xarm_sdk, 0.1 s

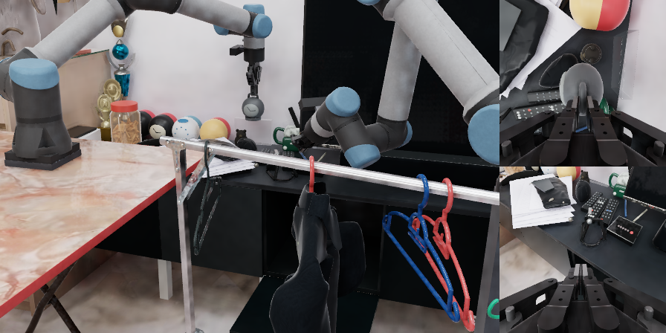R 288 -48 739, 64 45 -62, 57 -82 0, 1. L 755 226 799, 3 0 -100, 100 -1 3, 8. Camera -1286 -336 1213, 91 26 -32, 27 -96 0
right.set_servo_cartesian([288.5, -48.1, 739.1, 179.8, -51.9, 35.1])
right.set_gripper_position(12)
left.set_servo_cartesian([754.7, 225.9, 798.9, 178.4, -0.2, 89.5])
left.set_gripper_position(83)

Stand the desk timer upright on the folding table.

right.set_servo_cartesian([288.7, -47.9, 739.4, 179.8, -51.8, 35.2])
right.set_gripper_position(2)
left.set_servo_cartesian([720.3, 225.9, 846.7, 178.1, -0.1, 89.5])
left.set_gripper_position(1)
